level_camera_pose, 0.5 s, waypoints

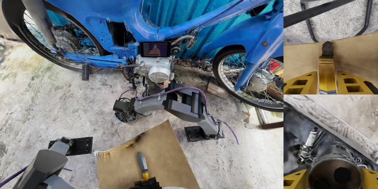R -42 743 198, -13 98 15, 77 0 64, 57. L 44 527 -122, 8 97 21, -97 13 -20, 19. Camera 810, 4 91 42, 100 -5 0
R490686299487598515577500564057 L511632219508597521403513480019

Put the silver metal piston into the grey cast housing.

R490686299488598515577500564069 L511633219508598520403512478000
